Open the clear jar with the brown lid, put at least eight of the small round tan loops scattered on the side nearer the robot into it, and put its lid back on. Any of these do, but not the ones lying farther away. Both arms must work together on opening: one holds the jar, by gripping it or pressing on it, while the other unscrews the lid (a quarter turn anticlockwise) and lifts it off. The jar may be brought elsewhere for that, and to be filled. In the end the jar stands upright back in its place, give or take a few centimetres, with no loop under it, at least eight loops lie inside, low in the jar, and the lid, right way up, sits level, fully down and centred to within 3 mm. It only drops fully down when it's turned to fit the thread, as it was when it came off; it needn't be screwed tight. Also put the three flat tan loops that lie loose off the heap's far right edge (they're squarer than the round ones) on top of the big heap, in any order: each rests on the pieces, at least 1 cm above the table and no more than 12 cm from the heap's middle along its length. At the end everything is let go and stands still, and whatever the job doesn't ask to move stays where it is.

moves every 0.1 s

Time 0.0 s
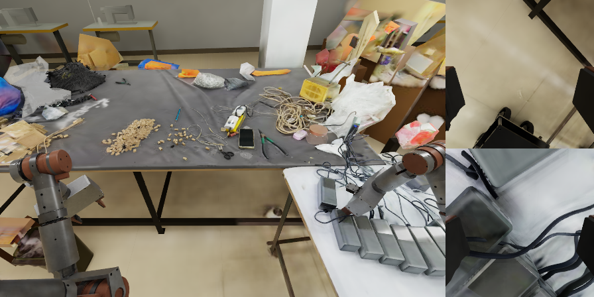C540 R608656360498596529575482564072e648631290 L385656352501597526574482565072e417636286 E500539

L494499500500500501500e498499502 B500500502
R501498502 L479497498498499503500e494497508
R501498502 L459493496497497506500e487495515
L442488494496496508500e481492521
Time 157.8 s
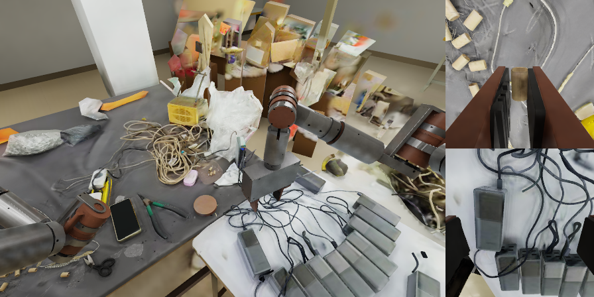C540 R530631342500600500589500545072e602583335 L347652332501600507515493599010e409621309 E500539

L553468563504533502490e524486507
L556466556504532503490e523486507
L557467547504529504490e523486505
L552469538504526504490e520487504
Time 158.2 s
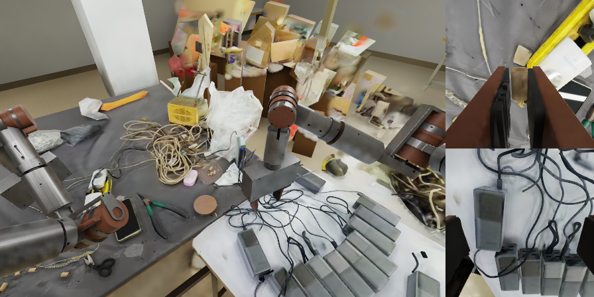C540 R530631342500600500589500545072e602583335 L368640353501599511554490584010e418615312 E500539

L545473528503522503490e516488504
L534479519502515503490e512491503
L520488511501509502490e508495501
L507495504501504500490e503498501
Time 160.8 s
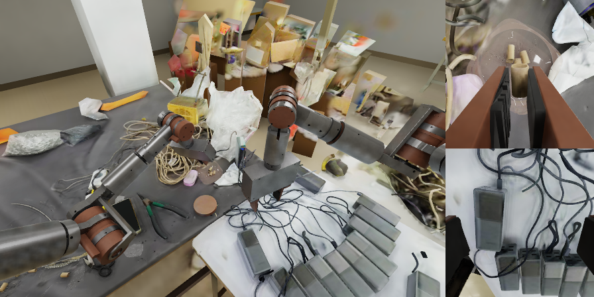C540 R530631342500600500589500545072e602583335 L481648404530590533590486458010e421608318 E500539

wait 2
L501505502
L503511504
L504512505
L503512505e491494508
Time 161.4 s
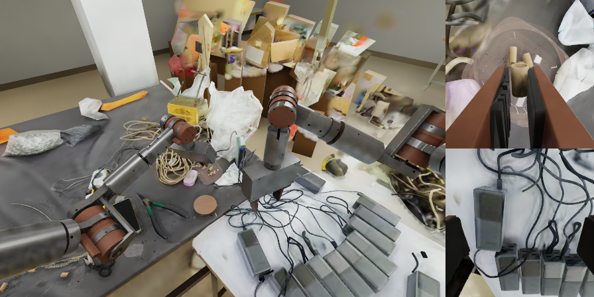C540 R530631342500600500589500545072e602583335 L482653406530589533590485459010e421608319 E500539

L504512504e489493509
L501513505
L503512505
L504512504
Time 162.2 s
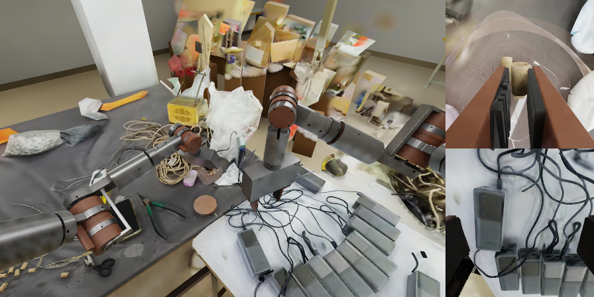C540 R530631342500600500589500545072e602583335 L485663410530589533590486459010e419603322 E500539

L501505501500500500514
L501501500500500500506
hold
hold
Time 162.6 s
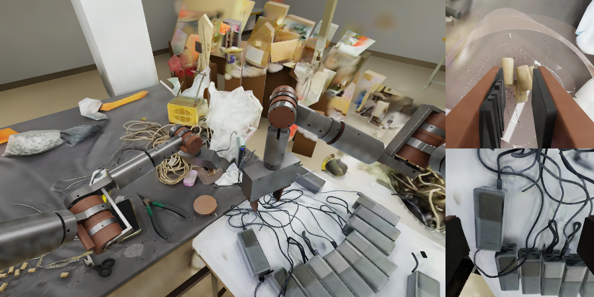C540 R530631342500600500589500545072e602583335 L485665410529590533590486459017e419602323 E500539

hold
hold
hold
L498495498
L496489496
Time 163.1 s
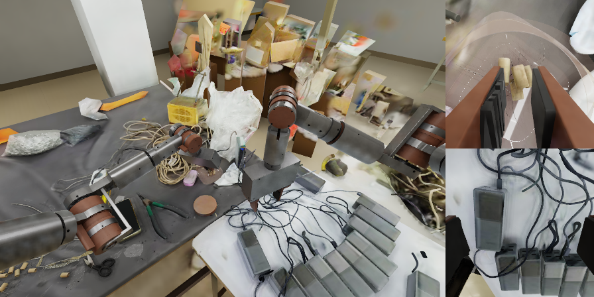C540 R530631342500600500589500545072e602583335 L486662410530589533590486459016e419603323 E500539

L496488496
L496488496e486499505
L496488496e485498506
L496493498
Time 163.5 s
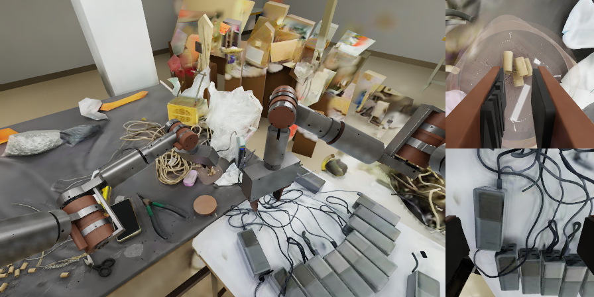C540 R530631342500600500589500545072e602583335 L484658408530590533590486459016e414603324 E500539

L497492498
L496489496
L496488496
L496488496
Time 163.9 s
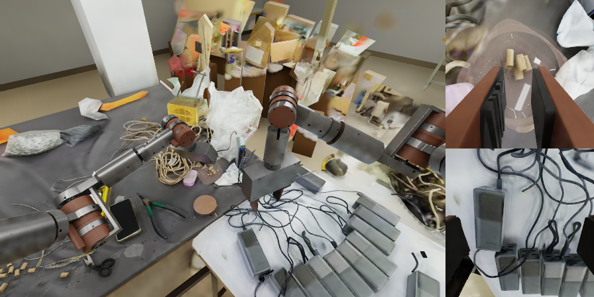C540 R530631342500600500589500545072e602583335 L482653406529589534590486458016e412603324 E500539

L497487496e489496505
L498492497e490495505
L496493498500500501511
L496489496500500500511
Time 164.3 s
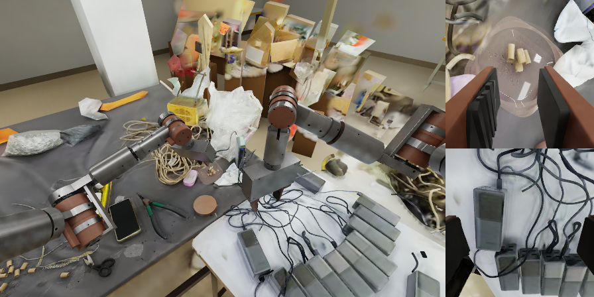C540 R530631342500600500589500545072e602583335 L481650405529590533590486459024e409603325 E500539

L498492498
hold
hold
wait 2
L498499501500501501500e500500500
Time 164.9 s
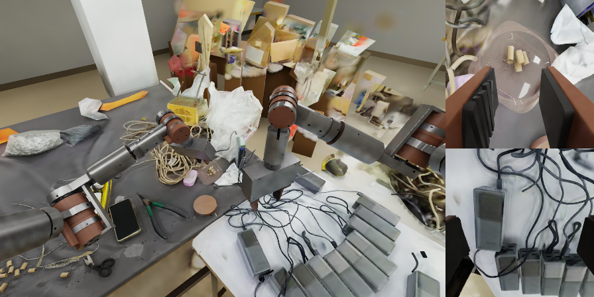C540 R530631342500600500589500545072e602583335 L481647404530589534590486458027e408603326 E500539

L492494504501502502500e500500500
L484487508503503503500e498502499
L475482511504503504500e497503499
L466479512505504506500e496503498
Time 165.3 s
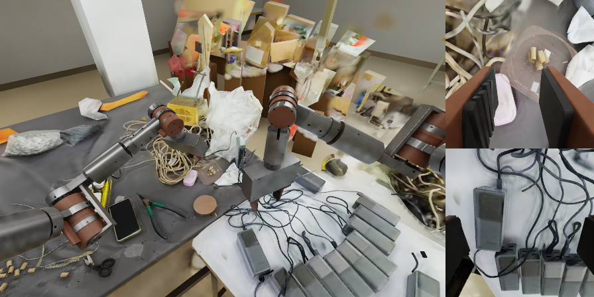C540 R530631342500600500589500545072e602583335 L471641408525590536588494453027e407603325 E500539

L457476513505504507500e496504498
L448474512504504508500e497504498
L440475510503504509500e497504497
L435477505502503509500e496505497
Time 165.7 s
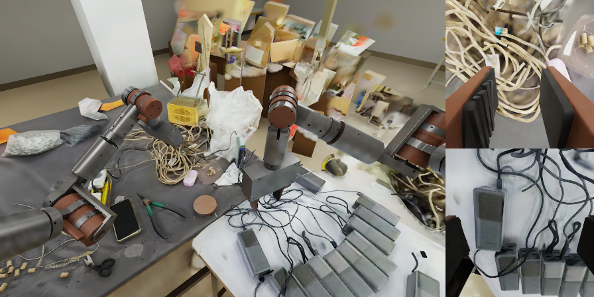C540 R530631342500600500589500545072e602583335 L447631412515591539585509447027e406605324 E500539

L429479498501502509500e496505496
L425483491499501509500e497506496
L426488484496500508500e498505496
L428494475494500506500e498504496
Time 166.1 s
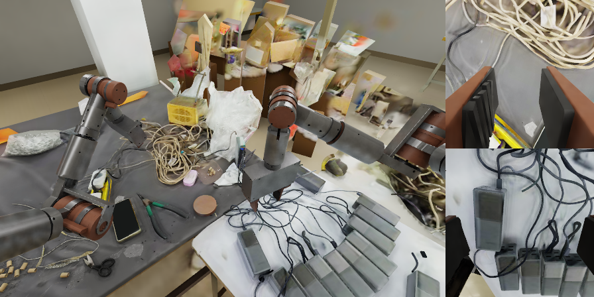C540 R530631342500600500589500545072e602583335 L414624406503593536581518445027e404607323 E500539

L432497469493500504500e498505496
L440500465492499503500e499504497
L449503463492499502500e500504497
L458504462491499500500e500503497
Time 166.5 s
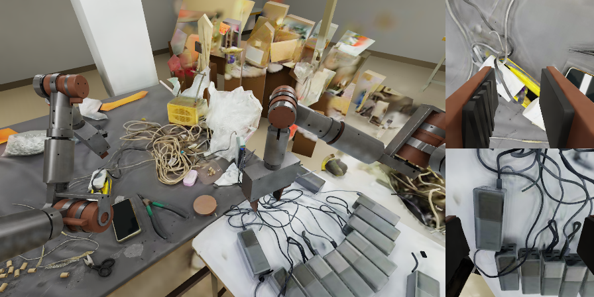C540 R530631342500600500589500545072e602583335 L389625389499597523580515443027e404609321 E500539

L468505464492499499500e500503498
L476505470494499498500e500503497
L484504478495499498500e500502498
L492502487e500501499
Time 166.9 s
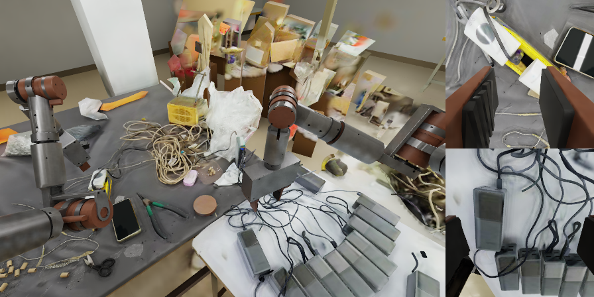C540 R530631342500600500589500545072e602583335 L380626378501599515581508442027e404610320 E500539

L497501496e501501499
hold
hold
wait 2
L497501499e500500500
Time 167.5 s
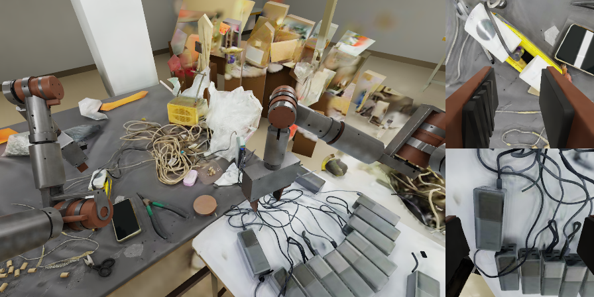C540 R530631342500600500589500545072e602583335 L379626377501599515582508443027e404610320 E500539

L490505496501500499500e501503498
L480511491503498497500e503506495
L471517483503496497500e504509492
L464523474503495497500e505510490
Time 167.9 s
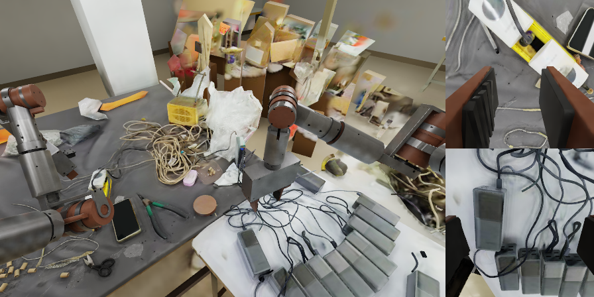C540 R530631342500600500589500545072e602583335 L369632371503598519583508445027e405613317 E500539

L459529464502494498500e507511489
L457534452500493499500e508512488
L459538440498492499500e509511487
L464540429496491500500e510511487
